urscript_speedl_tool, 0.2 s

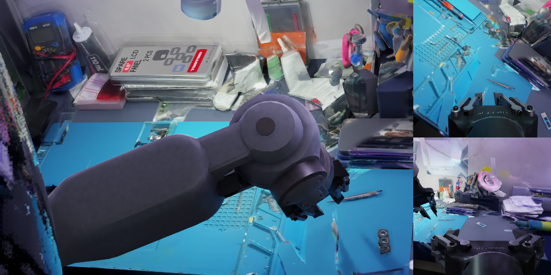R 153 738 516, 8 27 96, 100 -1 -8, 102. L -24 808 722, 13 87 48, 90 -30 31, 23. Camera 852, -16 66 73, 97 23 0

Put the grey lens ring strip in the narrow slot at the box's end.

speedl(in_tool([0.000, 0.000, 0.000, 0.00, 0.00, 0.00]), a=5) # right
rq_move(0) # right
speedl(in_tool([-0.114, 0.054, -0.029, 0.06, 0.12, 0.44]), a=5) # left
rq_move(199) # left
